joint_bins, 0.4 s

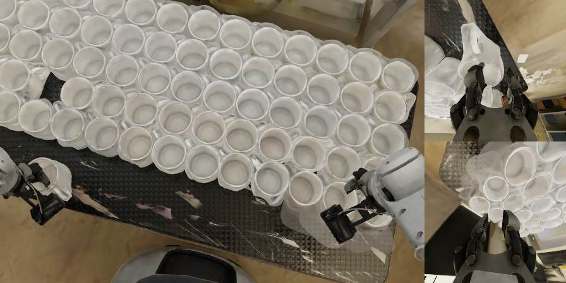R joints 62 -71 -85 -107 -66 -35 -20, 385 -284 207, 0 0 -100, 69 73 0, 30. L joints -68 -29 115 -116 96 -27 5, 219 456 90, 0 0 -100, -84 55 0, 44. Camera 236 8 1144, 18 5 -98, 26 -97 0

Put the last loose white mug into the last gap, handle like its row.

128 128 128 128 128 128 128 65 133 131 124 130 129 127 127 94
